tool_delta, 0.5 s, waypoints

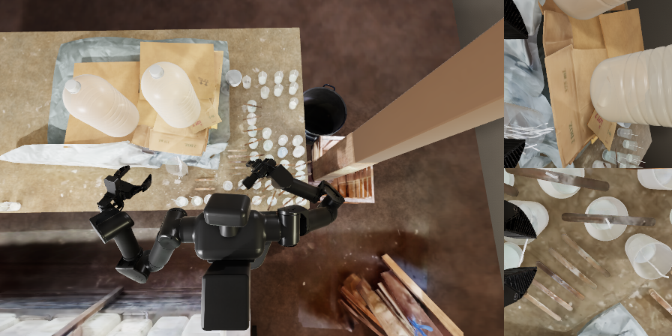R -5 1358 229, -31 94 16, -67 -34 66, 32. L -529 1147 184, 28 58 77, 93 2 -36, 105. Camera 1465, 0 99 17, 100 0 0

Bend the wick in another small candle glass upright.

R490468475500499500499
